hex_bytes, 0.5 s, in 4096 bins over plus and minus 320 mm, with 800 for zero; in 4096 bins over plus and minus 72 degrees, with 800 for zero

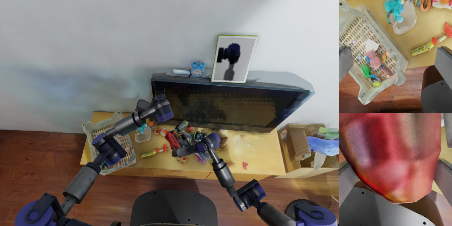R 64 1210 369, -30 93 21, 92 22 31, 66. L -120 1023 505, -25 95 17, 90 29 -32, 74. Camera 1436, 0 88 47, 100 0 0

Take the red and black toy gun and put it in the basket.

9673CE75C7EB8C558858080080080080080080032D
